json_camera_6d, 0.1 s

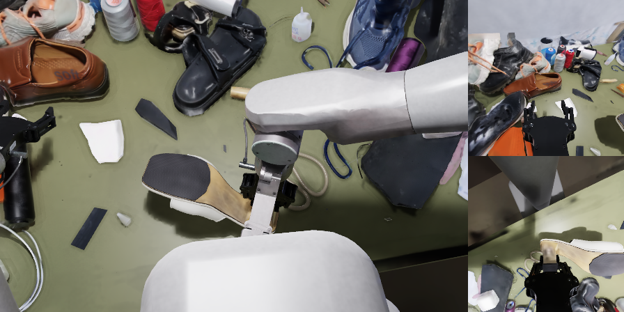R 53 75 973, -3 45 89, -97 -23 9, 33. L -345 -73 965, 13 -57 81, 99 15 -5, 70. Camera 1064, 0 -30 -95
{"right": {"position": [0.053, 0.075, 0.973], "rotation": [-0.243, 0.863, -0.443, -0.970, -0.230, 0.085], "gripper": 0.033}, "left": {"position": [-0.345, -0.073, 0.965], "rotation": [0.091, -0.809, -0.581, 0.987, 0.150, -0.053], "gripper": 0.070}}

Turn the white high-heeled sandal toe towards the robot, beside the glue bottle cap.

{"right": {"position": [0.033, 0.053, 0.979], "rotation": [0.063, 0.913, -0.404, -0.996, 0.030, -0.086], "gripper": 0.000}, "left": {"position": [-0.345, -0.073, 0.965], "rotation": [0.091, -0.809, -0.581, 0.987, 0.150, -0.053], "gripper": 0.070}}
